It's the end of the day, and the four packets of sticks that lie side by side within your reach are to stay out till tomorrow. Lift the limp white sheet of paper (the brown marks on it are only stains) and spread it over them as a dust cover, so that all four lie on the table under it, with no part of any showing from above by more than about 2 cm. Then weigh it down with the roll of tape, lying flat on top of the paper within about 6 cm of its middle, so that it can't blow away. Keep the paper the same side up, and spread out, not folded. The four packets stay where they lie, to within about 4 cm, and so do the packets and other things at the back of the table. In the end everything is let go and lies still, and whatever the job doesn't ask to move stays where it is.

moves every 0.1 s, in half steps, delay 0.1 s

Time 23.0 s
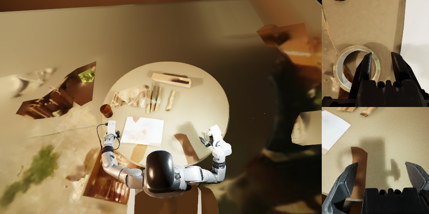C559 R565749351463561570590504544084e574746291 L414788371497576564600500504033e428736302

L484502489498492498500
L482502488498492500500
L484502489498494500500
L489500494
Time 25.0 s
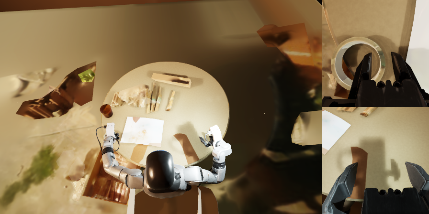C559 R565749351463561570590504544084e574746291 L412793369496577563600498510033e429738302

L502518498
L502520498
L502520500
L502516500
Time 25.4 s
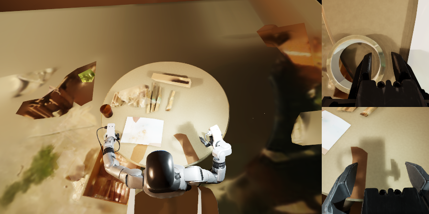C559 R565749351463561570590504544084e574746291 L412796368496577563600498510033e429739302

L502510500500502502466
L502502502502502502466
L504502501500502502481
L506504499500502502488
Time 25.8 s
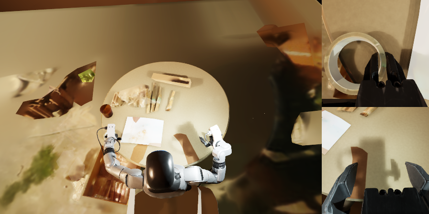C559 R565749351463561570590504544084e574746291 L412796368495577564599498510012e430740303

L506504501500502502488
L506504501498502500488
L504504499
L504504499
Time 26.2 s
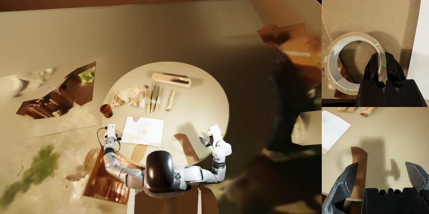C559 R565749351463561570590504544084e574746291 L412796369495577564600499510012e430740303

L504502501
L504502501
L504502499
hold
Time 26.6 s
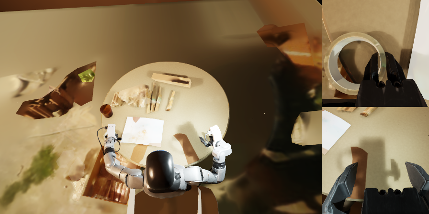C559 R565749351463561570590504544084e574746291 L412796369495577563600499509012e430740303

hold
hold
hold
L514466501
L530432504
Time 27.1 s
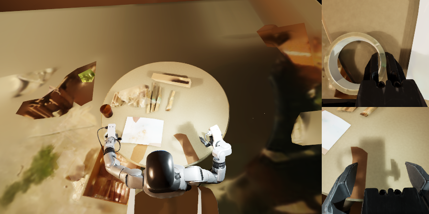C559 R565749351463561570590504544084e574746291 L412796368495578563600500509012e430740302

L552424513
L567432522
L558452518
L556462518506498501490
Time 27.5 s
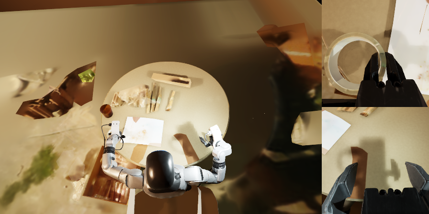C559 R565749351463561570590504544084e574746291 L422787369496579561600499508012e427737300

L563472519506498501490
L573474521506498499490
L571478521506496499490
L571478523506496501490
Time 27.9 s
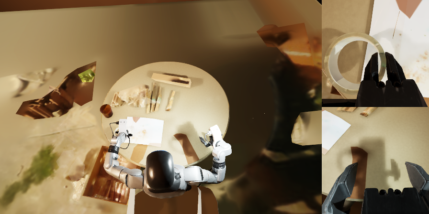C559 R565749351463561570590504544084e574746291 L435785371496579561600500507012e429740302

L570478525506496501490
L570478525506496501490
L569482522506496499490
L569484522506496499490
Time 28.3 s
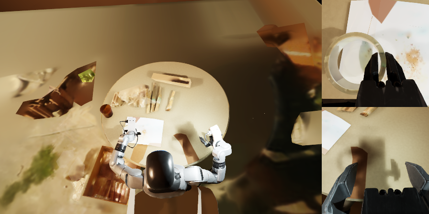C559 R565749351463561570590504544084e574746291 L451785374496579561600500507012e436745307

L568488524506496501490
L565490524506496501490
L549494520504496501490
L523492515504494503490
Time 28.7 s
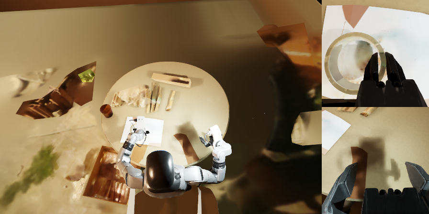C559 R565749351463561570590504544084e574746291 L465785377497579562600499506012e443748311

L517496516504496503490
L518498514506496501490
L520500514506496501490
L513496515506496501490
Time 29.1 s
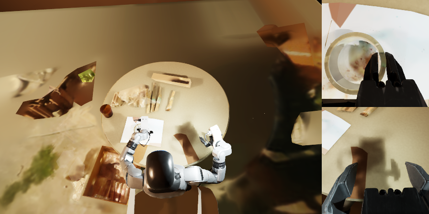C559 R565749351463561570590504544084e574746291 L469787377497579561600499506012e446749313

L505498513504496503490
L499496514506496501490
L497498514506496501490
L498502512506496501490
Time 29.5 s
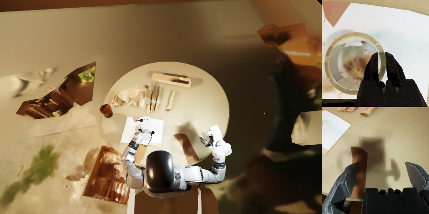C559 R565749351463561570590504544084e574746291 L471789378496579561600499507012e448749314

L498508510
L496502509
L496496509
L496492507
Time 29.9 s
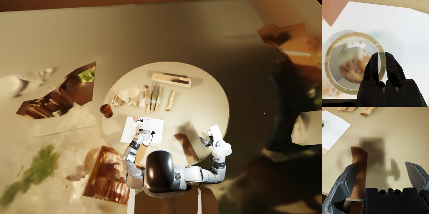C559 R565749351463561570590504544084e574746291 L471791378496579562600500507012e449750314

L496492507
L494492507
L494492507
L497492505
L497494505
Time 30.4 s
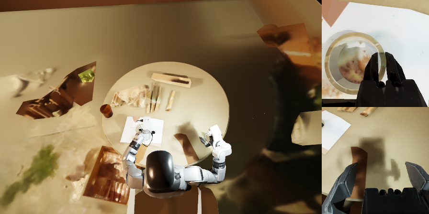C559 R565749351463561570590504544084e574746291 L471790379496578562600499508012e449750314

L497496504
L499496504
L500496502
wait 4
L502498500500502500518
L502498500500502500518
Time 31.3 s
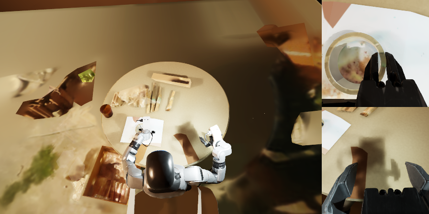C559 R565749351463561570590504544084e574746291 L471790379495578563600500508014e449750314

L500500500500500500514
hold
hold
hold
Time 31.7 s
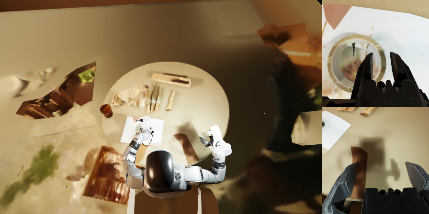C559 R565749351463561570590504544084e574746291 L471789379495577563600500508028e448749314

hold
L501466496500500500519
L501432496502500500519
L506406491507502497532
L507402487511502498523
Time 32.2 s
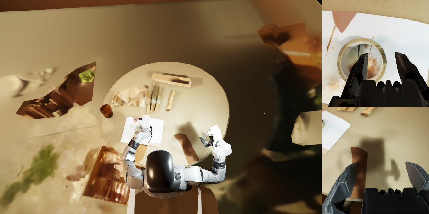C559 R565749351463561570590504544084e574746291 L470780379493576565600501509057e447748315

L506436489507502497512
L505468495
L500492498
hold
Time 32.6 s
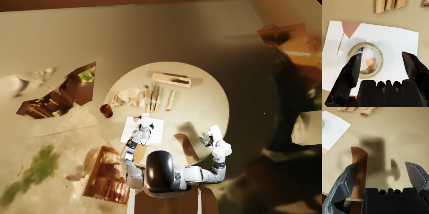C559 R565749351463561570590504544084e574746291 L471772378494574567600500508069e446747315

hold
hold
hold
hold
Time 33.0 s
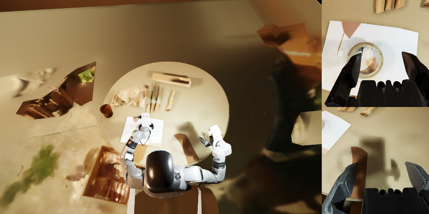C559 R565749351463561570590504544084e574746291 L471772378495574567600500508069e446746315

hold
hold
hold
hold
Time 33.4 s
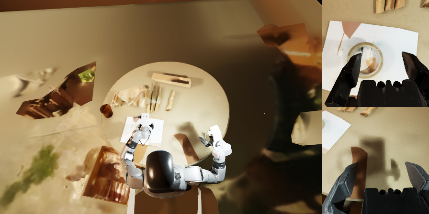C559 R565749351463561570590504544084e574746291 L471772378495574567600500508069e446746315

hold
hold
hold
hold
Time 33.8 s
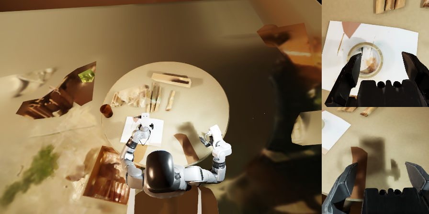C559 R565749351463561570590504544084e574746291 L471772378495574567600500508069e446746315

hold
hold
hold
hold
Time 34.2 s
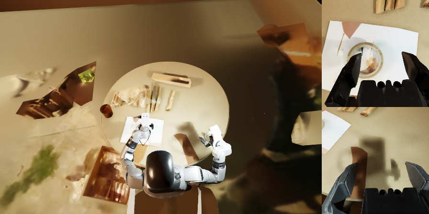C559 R565749351463561570590504544084e574746291 L471772378495574567600500508069e446746315

done
